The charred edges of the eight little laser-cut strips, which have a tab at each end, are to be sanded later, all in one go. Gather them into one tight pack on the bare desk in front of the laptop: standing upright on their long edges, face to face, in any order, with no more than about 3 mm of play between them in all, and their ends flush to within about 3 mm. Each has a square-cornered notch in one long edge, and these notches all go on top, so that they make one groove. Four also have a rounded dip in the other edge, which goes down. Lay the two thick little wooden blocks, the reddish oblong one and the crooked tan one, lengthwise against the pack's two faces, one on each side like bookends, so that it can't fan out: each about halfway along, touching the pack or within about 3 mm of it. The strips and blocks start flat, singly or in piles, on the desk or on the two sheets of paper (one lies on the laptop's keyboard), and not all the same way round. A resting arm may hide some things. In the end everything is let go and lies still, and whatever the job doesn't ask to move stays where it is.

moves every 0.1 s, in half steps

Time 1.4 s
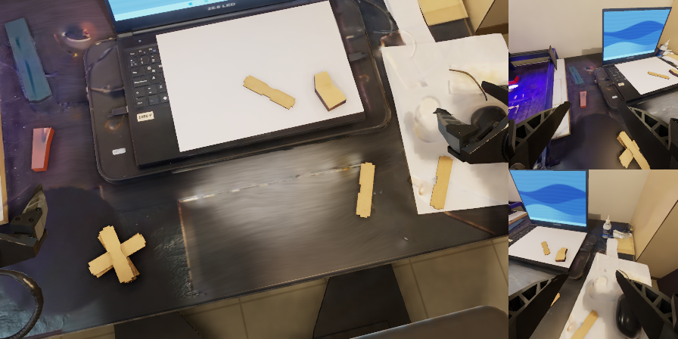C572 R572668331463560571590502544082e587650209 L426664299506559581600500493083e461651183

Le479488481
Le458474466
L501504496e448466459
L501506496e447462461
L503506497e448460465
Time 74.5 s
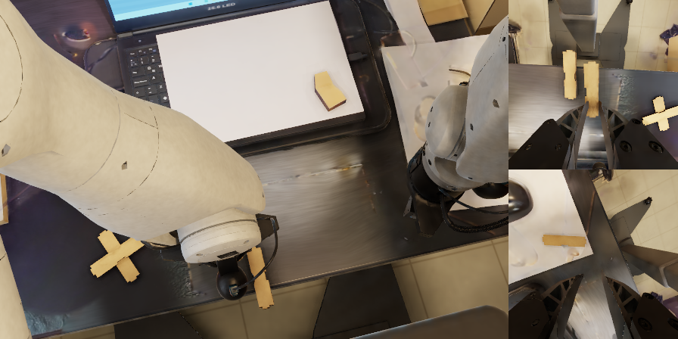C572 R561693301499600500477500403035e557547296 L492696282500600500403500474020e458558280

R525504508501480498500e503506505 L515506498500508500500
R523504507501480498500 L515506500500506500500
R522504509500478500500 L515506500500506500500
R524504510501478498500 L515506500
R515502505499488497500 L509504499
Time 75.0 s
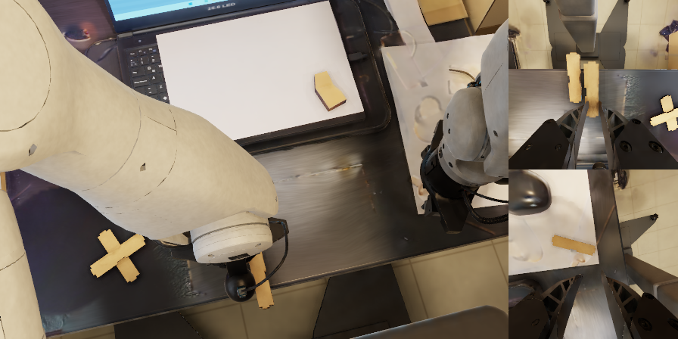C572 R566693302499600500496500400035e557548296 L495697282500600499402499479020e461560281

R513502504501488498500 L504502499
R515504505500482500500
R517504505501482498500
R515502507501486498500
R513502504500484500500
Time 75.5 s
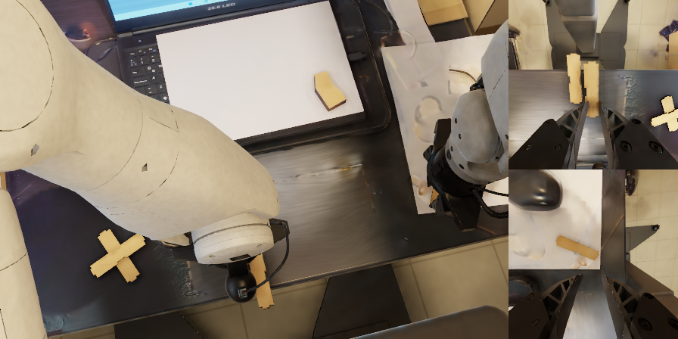C572 R568694303499600500511500401035e555550297 L495697282500600499402499479020e461560281

R515504505501484498500
R515504505501484498500
R511502505501484498500
R511502505501490498500
R509502505500488500500
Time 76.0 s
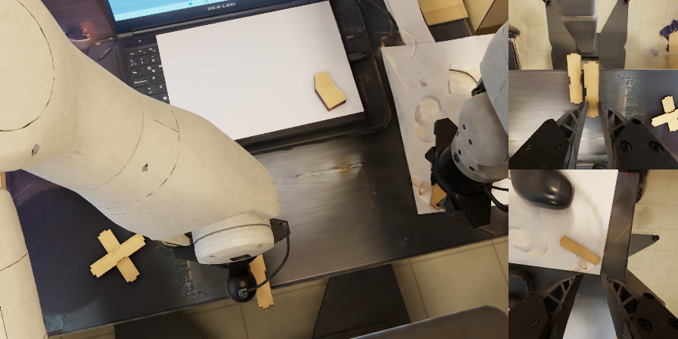C572 R570695304500600500523500403035e554551298 L495697282500600499402500479020e461560281

R511502504500482500500
R513502504501482498500
R513502504501484498500
R513504506501486498500
R513504506501486498500
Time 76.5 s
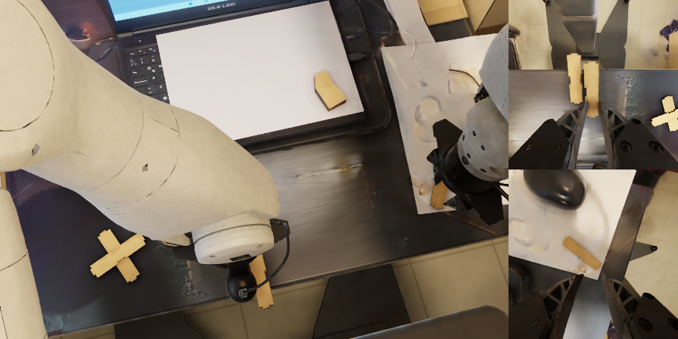C572 R572695305499600500539500408035e552552298 L495697282500600499402500479020e461560281

R511502505501486498500
R509502505501492498500
R505502504500452500500
R504500501500406500500
R508500500501394498500
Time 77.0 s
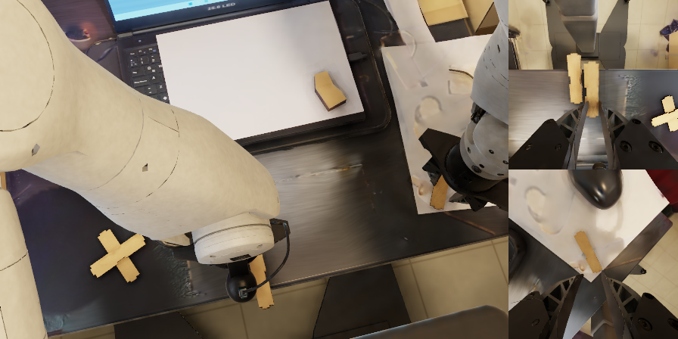C572 R573696305499600500579501439035e547555298 L495697282500600499402500479020e461560281

R508500500501394496500
R506500500501442496500e484506497
R504500499501490498500e506498502
hold
hold
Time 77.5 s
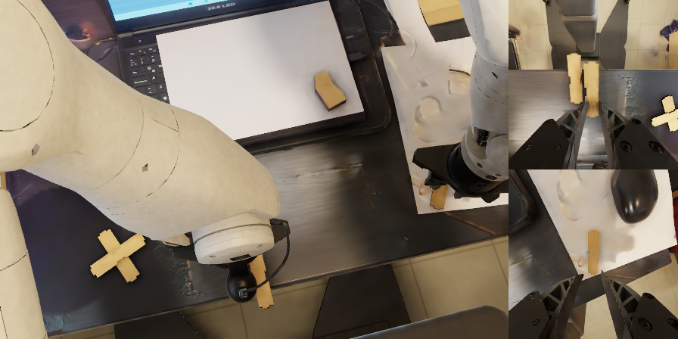C572 R574696305500600500596500471035e543557298 L495697282500600499402500479020e461560282

hold
R501512503 L511502497
R503524505 L523506494
R501522503 L519506491
R501518503 L518508491
R501520503 L521508492
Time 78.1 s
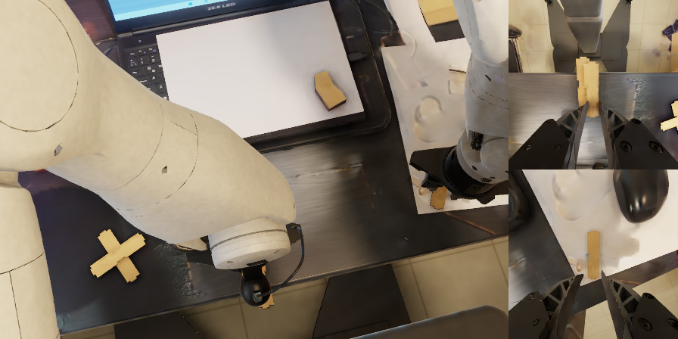C572 R574700306500600501596500471035e544560300 L500699281500600500402500479020e464562283

R501520503 L522508490
R501518503 L515506492
R501516503498502499500 L510506495500500500500
R502512501 L505506497
R500508500 L501508496
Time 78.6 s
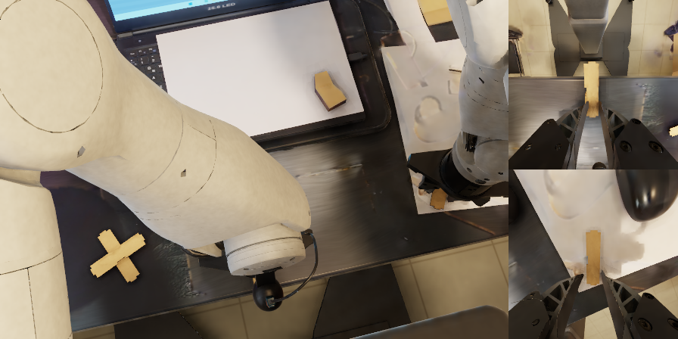C572 R574704306500600500595500470035e545564301 L503700280500600500402500479020e466564284

R500506500 L501506498
R501506503 L498506499
R501504503502500501478 L498504499500500500516
R501502503502500501478 L496502499500500500516
R503502499500500500488 L496500499500500500510
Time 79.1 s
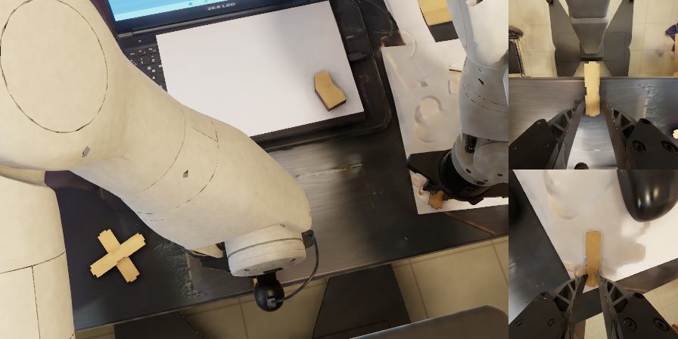C572 R574704306500600500595500470020e545564302 L504701280501600500402501479034e467565284

R501502498501500498494 L496500499
R501502498501500498494 L496500499
R501502498498500499494
R501502498498500499504
R501494498 L498490499
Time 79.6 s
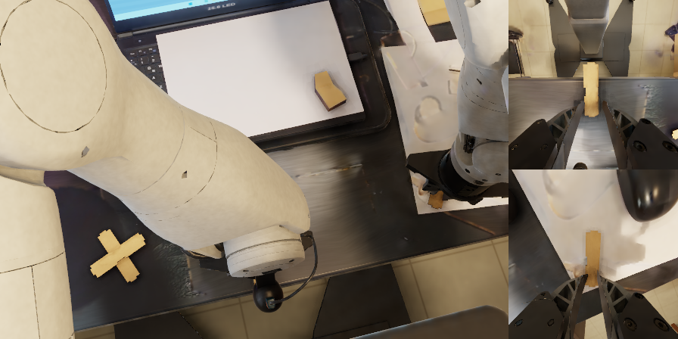C572 R574704306500600500595500470020e545564302 L503701279500600500402500479035e466565284

R501488498 L500478500
R502480501 L501472503
R503476503 L501470503
R503474503 L502468501
R502482501 L502478501
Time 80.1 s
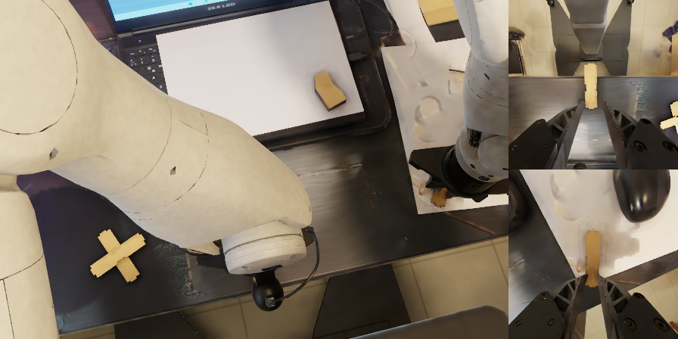C572 R574700306500600500595500470020e544560300 L503695279500600500402500479035e465560282

R502488501 L502490501
R502490501
R503488503
R503488503
R502488501
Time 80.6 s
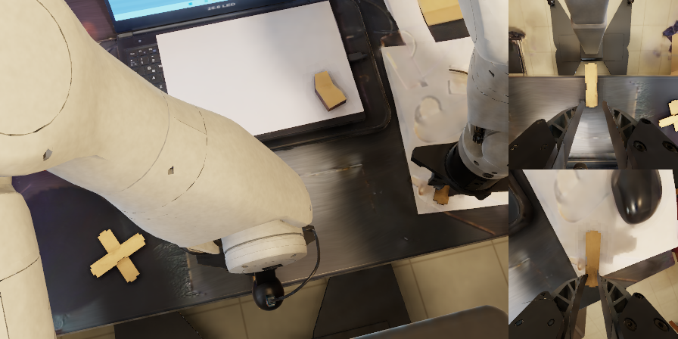C572 R574697306500600500595500470020e544558299 L503694279500600500402501479035e464559281

R502490501
R502490501
R504490501
R504494501
R501496503
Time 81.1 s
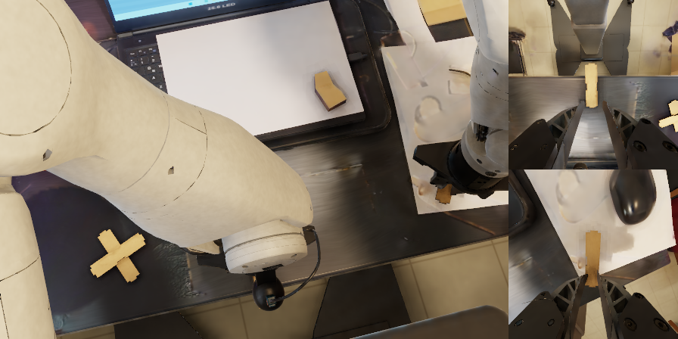C572 R574696306500600500595500470020e543556298 L503694279501600500402501479035e464559281

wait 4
R502500501500512500500 L487498502500502500500
R502500501500526500500 L476496503500506500500
R500500500500530500500 L469496507502506501500
R497500501502530501500 L470496508502506501500
R497500501502530501500 L469496505500506500500
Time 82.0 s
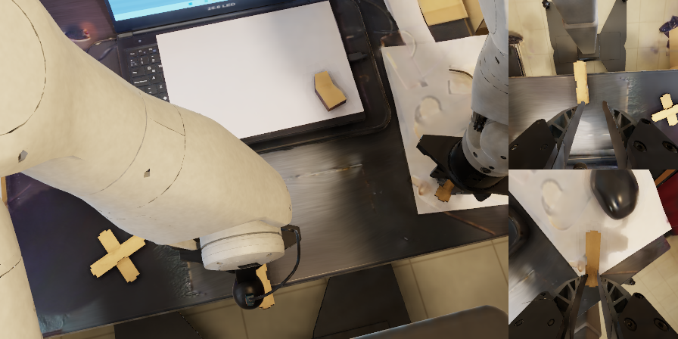C572 R574695306501600501587500450020e545555298 L498693280500600500401501484035e462556280

R497500497499526502500 L473498506
R496500499499526502500 L473498506500506500500
R498500499500530500500 L473498506500510500500
R498502499500532500500 L469498507501510503500
R498502499499532502500 L469498505502510501500
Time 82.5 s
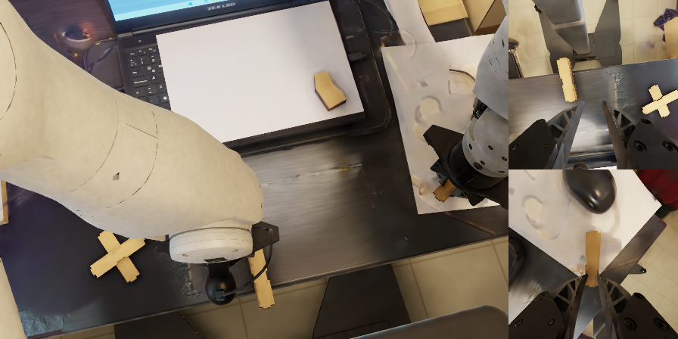C572 R574695306501600500568500426020e549554298 L491692281500600500400500492035e459554278

R497500501499532502500e527492502 L469498505500512500500
R497500503500522500500 L475498505500508500500
R495500503500524500500 L477500507502508501500
R497500501500534500500 L474500504500512500500
R497500503502538501500 L470500503500512500500
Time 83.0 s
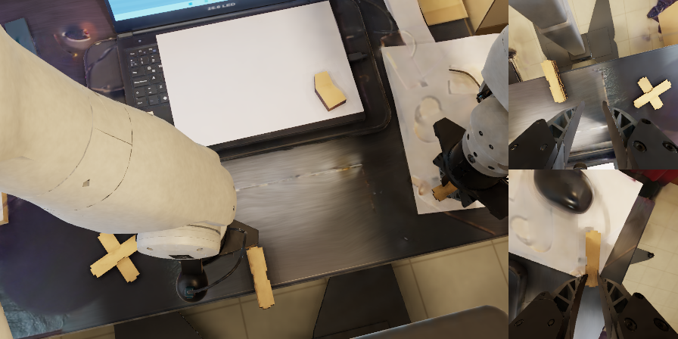C572 R574695306501600500544500410020e553552298 L484692282501600500400501503035e457552277

R497500503502538501500 L469500505502512501500
R498500499499528502500 L474500504499510502500
R487498496499514502500 L480500504499508502500
R476494495500508500500 L483500507502508501500
R471494491500506500500 L480500504500510500500
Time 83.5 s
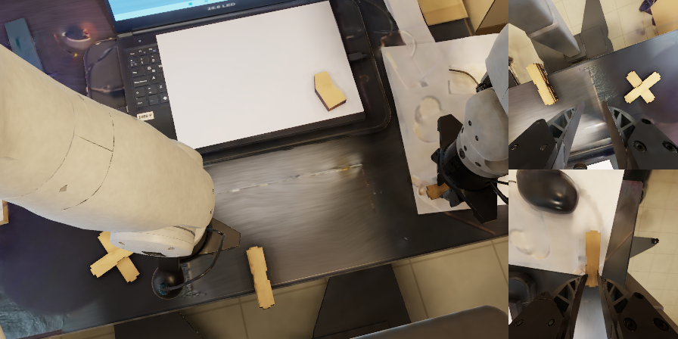C572 R571695305500600500526500403020e555551298 L479692283500600500401500512035e456550276

R471494491500506500500 L480500502500510500500
R469494491500508500500 L480500504500508500500
R469492491500506500500 L480500504500508500500e487498496
R479494494 L486500504502506501500
R481498494500506500500 L488500505500506500500
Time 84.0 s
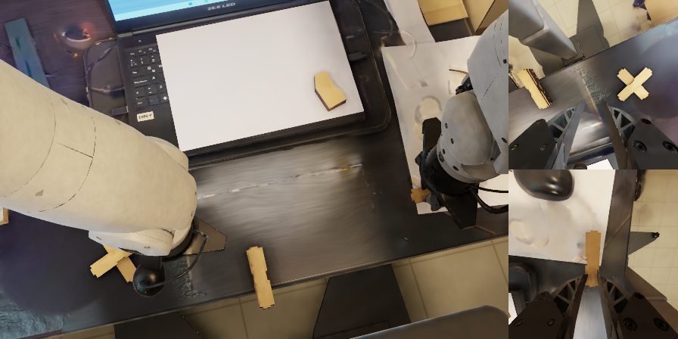C572 R565693303500600500520500402020e553548296 L475692283500600500402500520035e454550275

R475498492500510500500 L487502502500508500500
R470498489497510501500 L486502506502508501500
R469496491500510500500 L486502504500508500500
R471496491500508500500 L486502504500508500500
R469498491499508502500 L484502505502508501500
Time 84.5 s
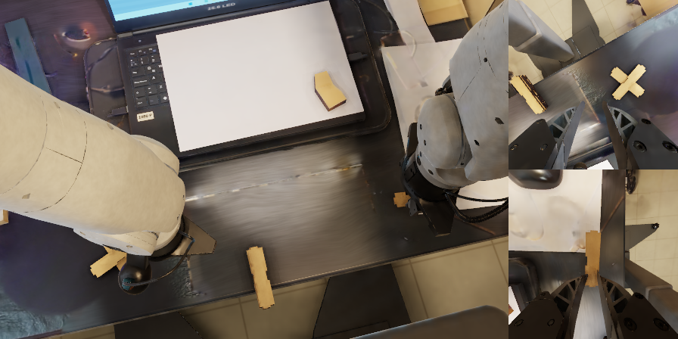C572 R558692301500600500511500401020e552547295 L472692284500600500404500528035e454550275

R471498491500510500500 L484502504500508500500
R481498494 L491500503
R481498494500506500500 L490500505500504500500
R475500492500510500500 L488502505502508501500
R469500491500510500500 L486504504502510501500
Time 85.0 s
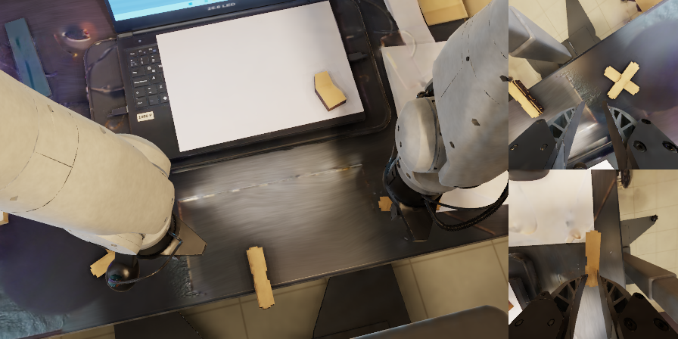C572 R552692299501600500502500400020e551546294 L469693284500600500406500534035e454549275

R471500491500512500500 L487504502500510500500
R471500491499512502500e506500502 L485504502500510500500
R469500491499510502500 L485504502500510500500
R469500491500512500500 L487504502500510500500
R469500491500514500500 L486504504500512500500
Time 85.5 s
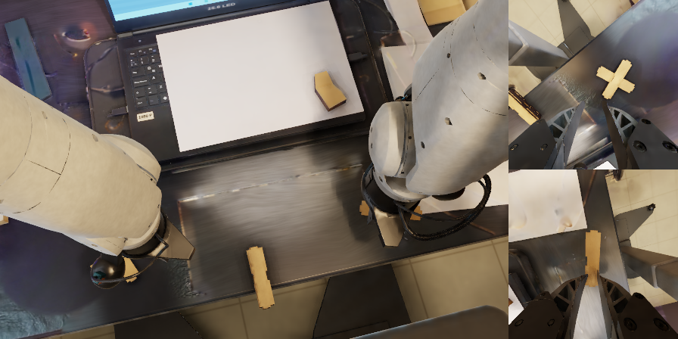C572 R545692297500600500490500401020e551546294 L466693285500600500410500543035e454550275

R470500489500512500500 L486504504500512500500
R470500489500512500500 L485506502500512500500
R470500489500514500500 L485506502500512500500
R481502494499508502500 L491504501500506500500
R481502494499508502500 L491504501500508500500
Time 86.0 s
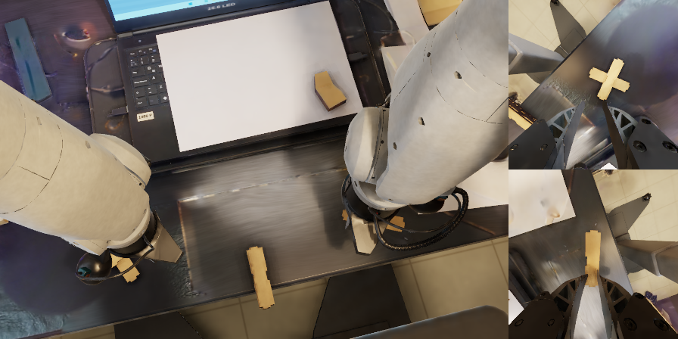C572 R539692295500600500479500402020e550547294 L463694285501600500414500552035e453550275

R475500492500514500500 L489504501500512500500
R469500491500516500500 L487506502499514502500
R469500492500516500500 L487506502499514502500
R478500495500510500500 L491504501500510500500
R478500495499510502500 L491504501500512500500
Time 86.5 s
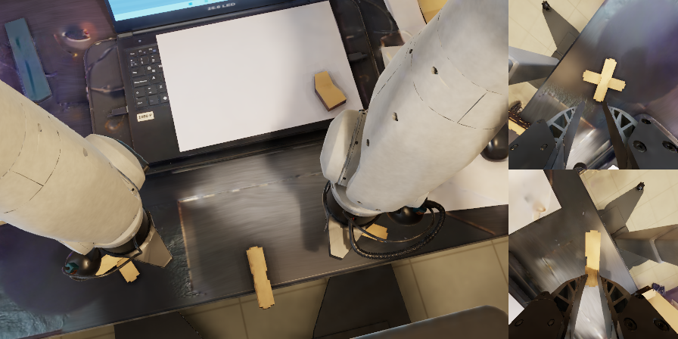C572 R533692293500600500466500406020e549548294 L461695285500600500421500561035e454550275

R475502492500518500500 L489506503500516500500
R469502491500520500500 L487506502500516500500
R473500492500514500500 L487506502500514500500
R475502492500516500500 L487506502500516500500
R471502491499522502500e503512509 L487506500500518500500
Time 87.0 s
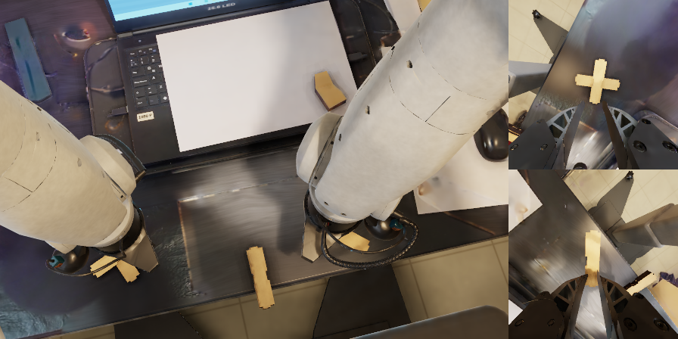C572 R527692291501600500450500413020e548549295 L458696286501600500431500572035e455551276

R469502491499522502500e503512509 L487506500499520502500
R481502494499512502500 L492506500499512502500
R478504495500516500500 L493506502500508500500e495506503
R475504494500526500500 L489506501500512500500
R473504492499520502500 L489506501500510500500
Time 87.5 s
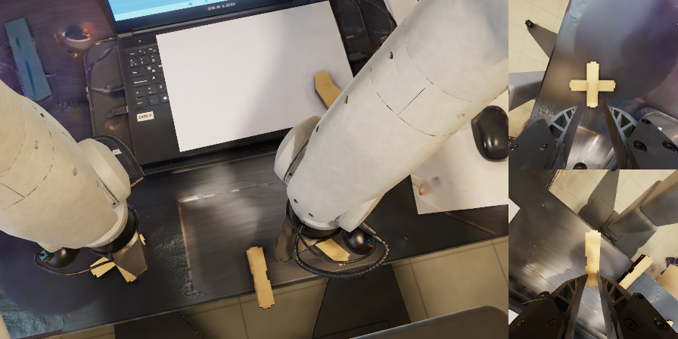C572 R522693290500600500434500424020e548552297 L456697286500600500440500580035e455552277

R477504493500520500500 L494504500
R478504495500524500500
R477504493499522502500
R487504496499512502500
R489504496500512500500
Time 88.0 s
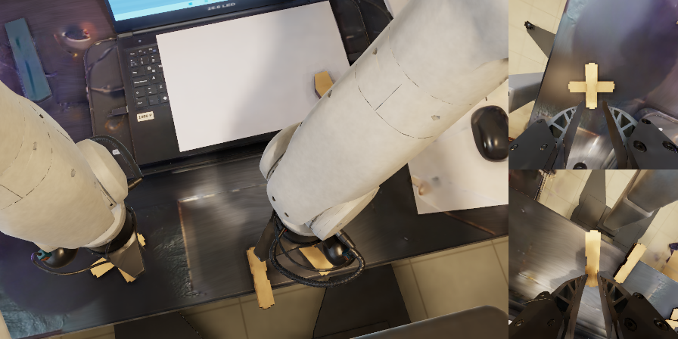C572 R518694288500600500424500436020e547554298 L455697286500600500440500580035e455553277

R486504498500520500500
R483504495499520502500
R487502496499514502500
R487502496500514500500
R488504498500516500500
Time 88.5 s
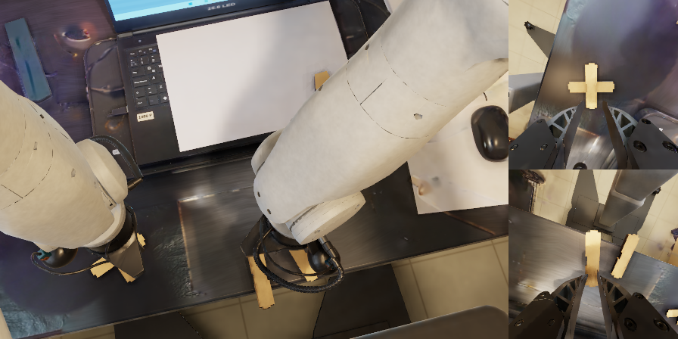C572 R515695287500600500413500450020e547557299 L455698286500600500441500580035e455553277

R486504498500516500500
R489502496500516500500
R490502497499512502500
R492502498499514502500
R490502499500518500500
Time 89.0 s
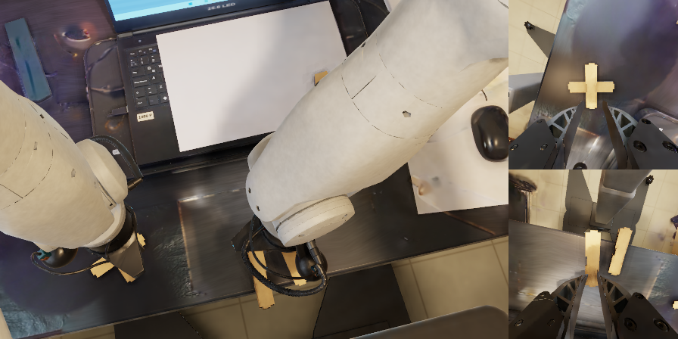C572 R513695287500600500407500463020e547559300 L455698286500600500441500580035e455553277

R489504496500518500500
R489504496499516502500
R489504496499514502500
R488502498500514500500
R489502496500514500500
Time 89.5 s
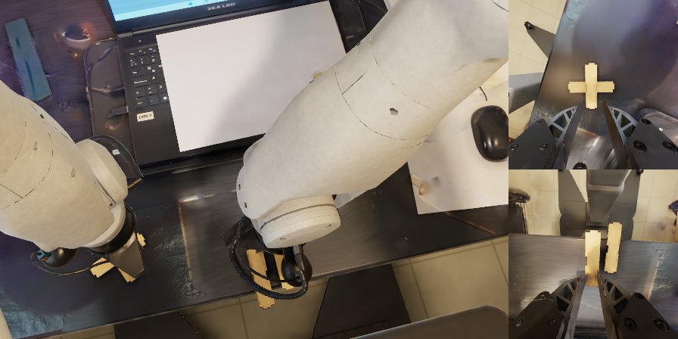C572 R511696286500600500403500476020e547561301 L455698286500600500441500580035e455553277

R490502497500510500500
R496502499
hold
hold
hold
R490504493 L502508501
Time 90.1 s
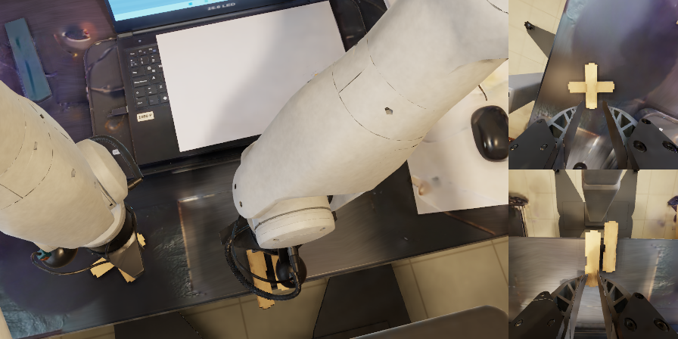C572 R510697286500600500402500480020e547562302 L455698286500600500441500580035e455553277

R479506485499498502500 L503516499
R480506483 L501516498
R481506486 L503514499
R478508483500498500500 L502516501
R478508483 L503516499
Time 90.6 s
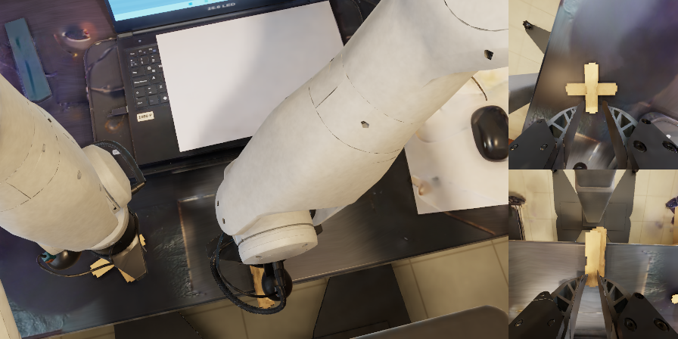C572 R505699282500600500402500478020e543565301 L455702286500600500441500581035e455556279

R483506486498498499500 L503512499
R486506490e478500491 L503510499
R491506495e480498492 L502508501
R499506502 L502508501
R501506503 L501506503
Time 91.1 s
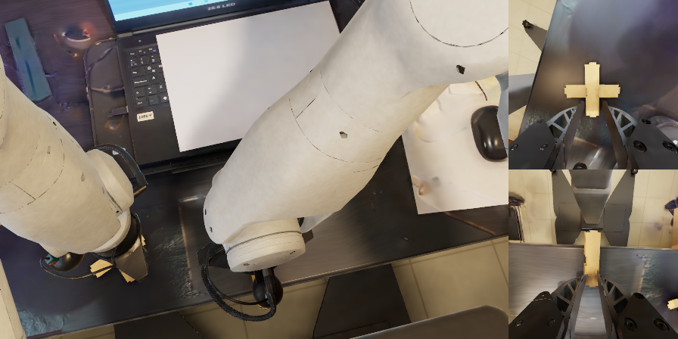C572 R503700280500600499403500477020e539566300 L456704286500600500441500581035e455559280

R500506500 L502504501
R500504500502498501516 L502502501500502500478
R499502502502498501516 L502502501500502500478
R503500499500500500510 L501500503500500500488
L502500501500500500494
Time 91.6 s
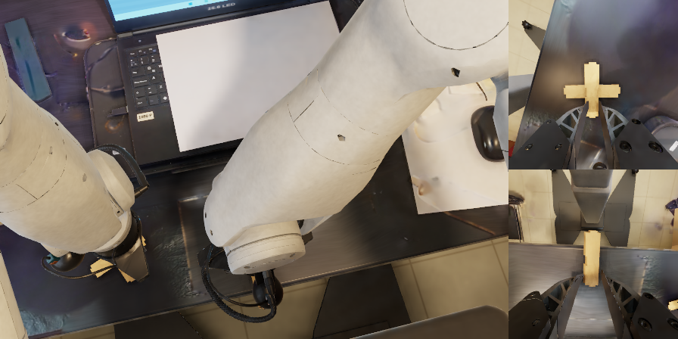C572 R503701280500600500403500477035e539566300 L456704286500600500441500581020e455559280

L500500500500500500494
L500500500500500500494
L500500500500500500504
R500490500 L500494500
R500480500 L500486500
R498472499 L500480500
R498470499 L500476500
R498468499 L500474500
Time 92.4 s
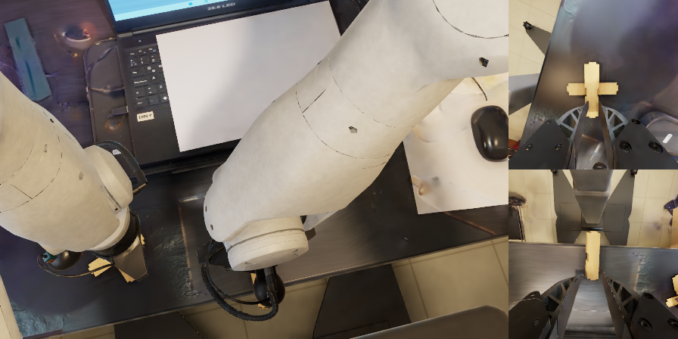C572 R503695281500600500403500477035e541562299 L456701286500600500441500581020e455556279

R498478499 L499480502
R498490499 L499486502
L500490500
L498490499
L498488499
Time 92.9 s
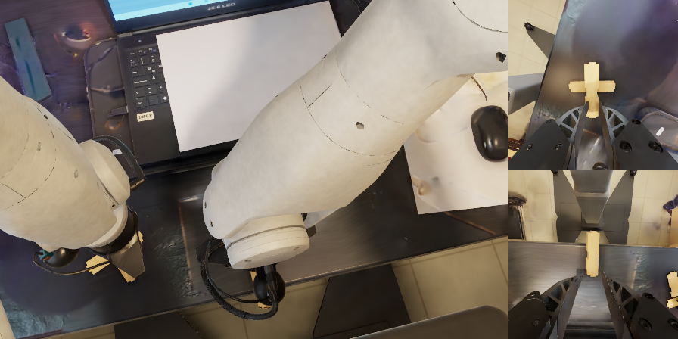C572 R503693281500600500403500477035e542560299 L456698286500600500441500581020e456553277

L498488499
L498488499
L499490497
L498490499
L498494499
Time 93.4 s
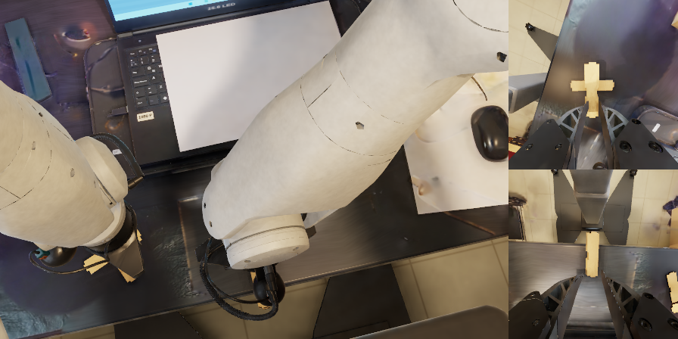C572 R503693281500600500403500477035e542560299 L456695286500600500441500581020e456550276

hold
hold
hold
R510500501499500502506 L511496497500496500500
R518498503499500504506 L522494496500492500500
R525496508501502504500 L530492499500492500500
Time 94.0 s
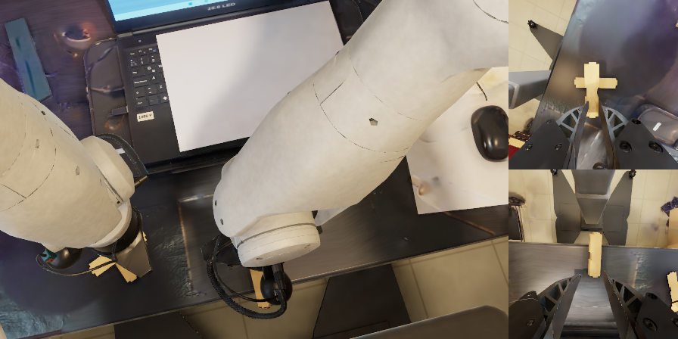C572 R505693281498600499403498477040e544559299 L459694285500600500438500578020e456550275

R525496508501502504500 L530492499500494500500
R525498508501502504500 L530494499500494500500
R527496508500502506500 L523496499500494500500
R529496507500502506500 L519496500502492501500
R531496508503502505500 L517496499502492501500
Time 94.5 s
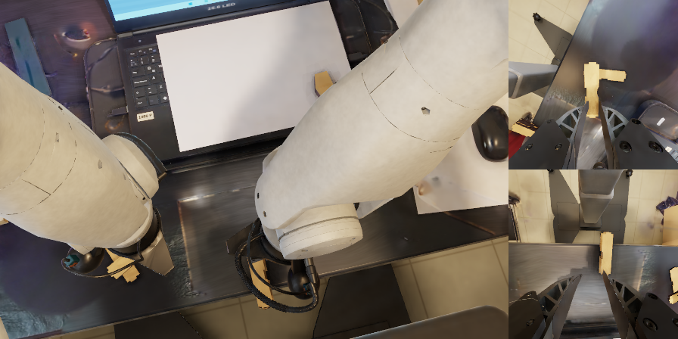C572 R511691282492600500403492479040e552556300 L465693285500600500432500574020e458549275

R529494507502502507500 L520498498500492500500
R529494507500502506500 L519498500500492500500
R531496509501502504500 L519498500500492500500
R531496509500502506500 L518498497500492500500
R525496506 L515498498
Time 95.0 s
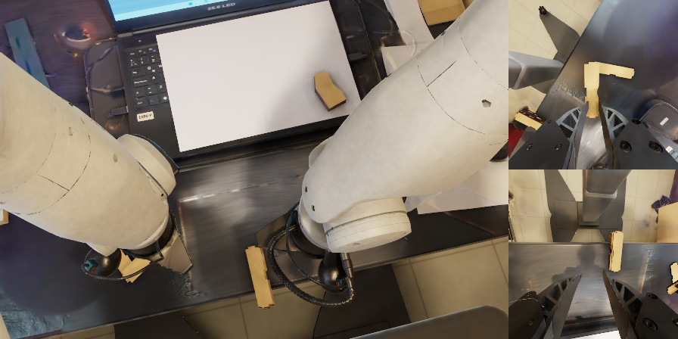C572 R518690284486599500403487480040e560553300 L469692284500600500427500568020e458548275

R526496504501502504500 L513498498500494500500
R526494504500502506500 L513498500500492500500
R532494506500504506500 L515500498500492500500
R531494508501504509500 L515500498500492500500
R531494508502502507500 L516500496500492500500
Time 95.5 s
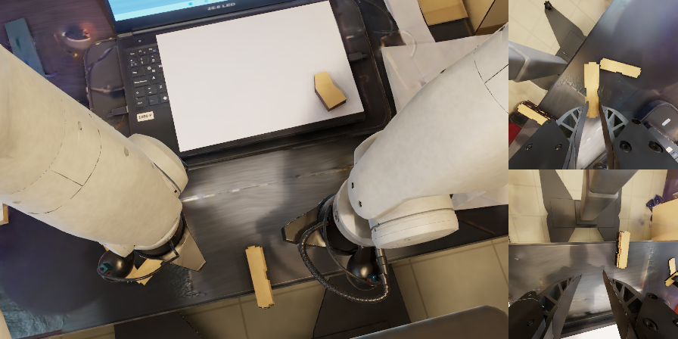C572 R524688285480598501404481482040e567551299 L472692284500600500422500563020e459548275

R532494506500502506500 L515500498500492500500
R530494505500502506500 L516500496500492500500
R526496504501504504500 L513500498500494500500
R524494503500504506500 L513502498500494500500
R526492504500502508500 L513502498500492500500
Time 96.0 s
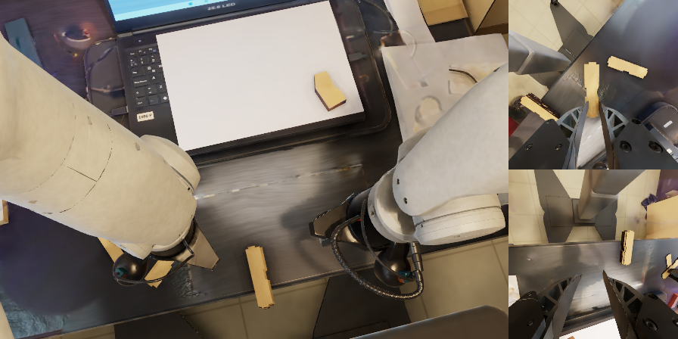C572 R530687286474597502405475483040e574549297 L475692284500600500418500557020e459549275

R532494504500504508500 L513502498500492500500
R532494504501504509500e542496486 L513502498500492500500
R530494503501504509500 L515502498500490500500
R530492505500504508500 L515502500500490500500
R530492505500504508500 L515502500500492500500
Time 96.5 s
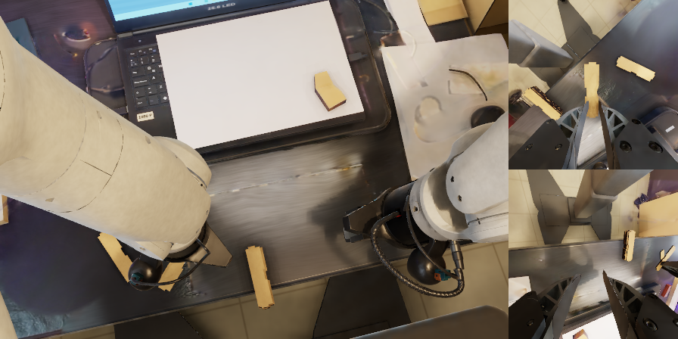C572 R538684287465594503407466485040e585547293 L479692283500600500413500549020e460549276

R524494505500502506500 L510502501
R525496501500502508500 L510502501500494500500
R527494502501504511500 L513502500500488500500
R533494502501506511500 L516502501502488501500
R531492501503506511500 L516502501502490501500
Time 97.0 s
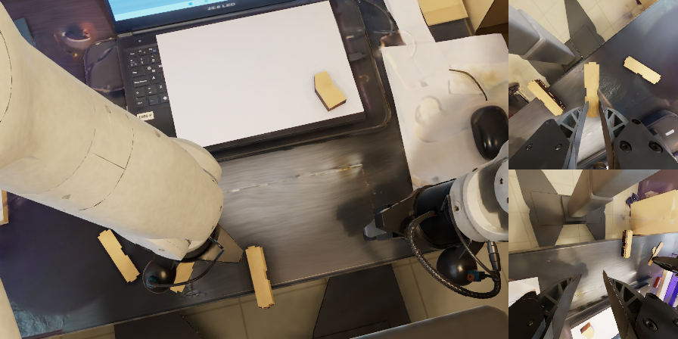C572 R544682287456590504411457487040e591546289 L482692283500600500409500541020e460550276

R532492504501506511500 L515504498500490500500
R527494502499504510500 L513504498500490500500
R529494503502504513500 L515504500500488500500
R530494499501506517500 L517504499500484500500
R532494497501508517500 L519504500500482500500
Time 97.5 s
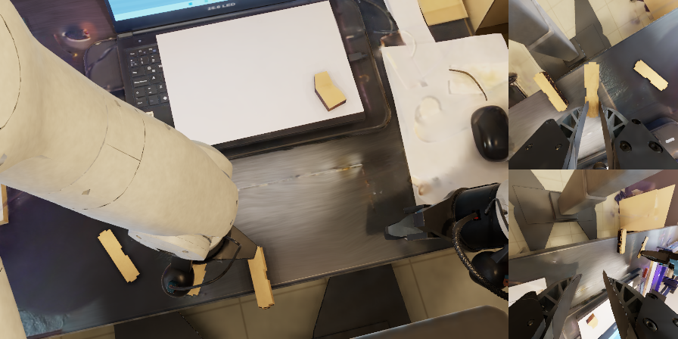C572 R549680286446584505416446490040e598546286 L485693283500600500405500530020e460552277

R528496498502506513500 L517504499500486500500
R526496491502508521500 L521506500500480500500
R525496487501510532500 L524506497500470500500e489520509
R519506479500512534500 L526508498501468498500e487522509
R508510475501510532500 L526508498501466498500
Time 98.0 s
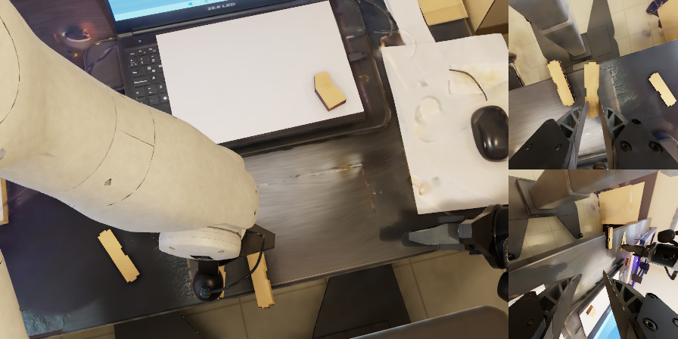C572 R553679283425565512434425495040e611557282 L491694282500600500400500504020e459555279

R497514476500508527500 L520506498500472500500
R491516481501508523500 L516506496498478499500
R485514481501508523500 L513506500500478500500
R491510487500504513500 L508504500500486500500
R490510491499502510500 L507502498500492500500
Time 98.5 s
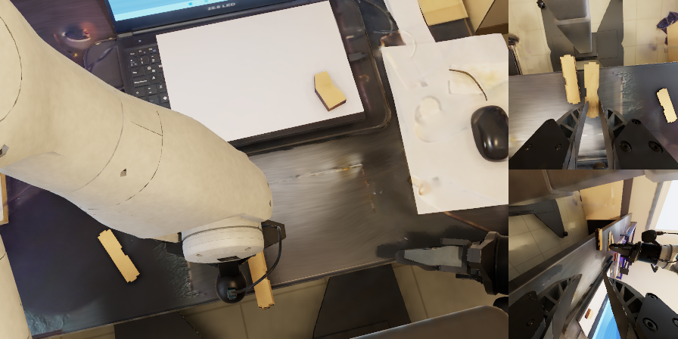C572 R551681278416551517448415499040e622570278 L494695282500600500401500487020e458558280

R483510488502504515500 L506502500500492500500
R481514486501506517500 L509502499500492500500
R481514486502504515500 L508504500500490500500
R486510490501502511500 L506504500500494500500
R486510491499504510500
